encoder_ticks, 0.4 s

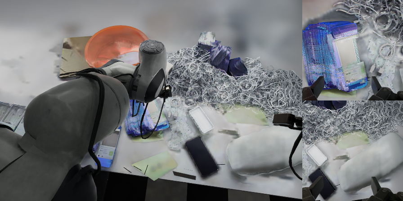R joints 15 -47 -20 -154 -21 126 18, 399 -361 345, 33 -6 -94, -17 -99 0, 88. L joints -44 19 21 -118 -13 136 -33, 539 64 130, 1 -4 -100, 29 -95 4, 88. Camera 152 30 898, 46 6 -89, 12 -99 0
2215,1510,1818,294,1804,3485,2257,88,1548,2264,2282,701,1905,3599,1678,88

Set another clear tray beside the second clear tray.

2215,1510,1818,294,1804,3485,2257,87,1508,2327,2272,794,1922,3551,1560,87
